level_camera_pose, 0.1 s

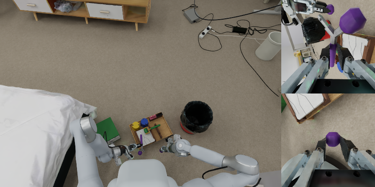R 149 1379 267, -39 92 10, 92 39 -7, 30. L -13 1313 294, 83 45 32, -44 89 -11, 17. Camera 1562, -1 87 50, 100 1 0
R537845317461592510592539493030 L497828323583545532456589489017

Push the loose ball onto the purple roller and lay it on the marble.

R533840314456590507589544493000 L500829325586542528457590498000
